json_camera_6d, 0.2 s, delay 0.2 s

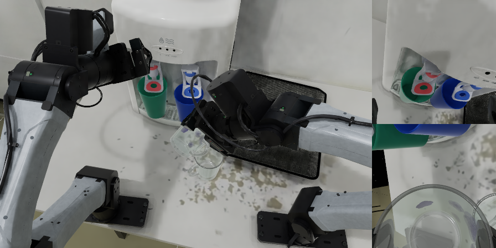R 26 16 671, -53 10 84, 72 58 39, 71. L -124 -130 621, 31 -31 90, 91 -17 -37, 98. Camera 719, 0 -58 -82
{"right": {"position": [0.026, 0.016, 0.671], "rotation": [0.448, -0.810, 0.379, 0.718, 0.578, 0.387], "gripper": 0.071}, "left": {"position": [-0.124, -0.130, 0.621], "rotation": [-0.264, -0.936, -0.232, 0.915, -0.167, -0.368], "gripper": 0.098}}

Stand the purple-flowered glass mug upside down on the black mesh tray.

{"right": {"position": [0.035, -0.006, 0.659], "rotation": [0.526, -0.671, 0.523, 0.479, 0.742, 0.469], "gripper": 0.060}, "left": {"position": [-0.071, -0.112, 0.635], "rotation": [-0.402, -0.893, -0.203, 0.817, -0.250, -0.519], "gripper": 0.098}}
